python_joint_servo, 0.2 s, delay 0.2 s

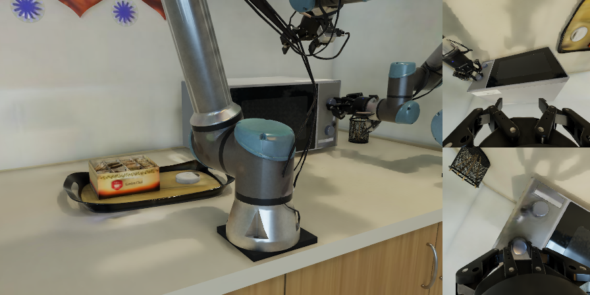R joints 92 -96 146 -50 -272 150, 468 -244 194, 100 7 0, -6 87 -50, 40. L joints 6 -108 116 -118 -43 -64, 370 22 381, 75 -15 -64, 20 98 1, 87. Camera -603 833 372, 85 -47 -23, -49 -87 0
right.servo_j([1.602, -1.678, 2.556, -0.877, -4.749, 2.623])
right.gripper.move(0.040)
left.servo_j([0.104, -1.877, 2.028, -2.062, -0.751, -1.113])
left.gripper.move(0.087)

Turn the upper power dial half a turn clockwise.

right.servo_j([1.600, -1.681, 2.556, -0.874, -4.749, 3.088])
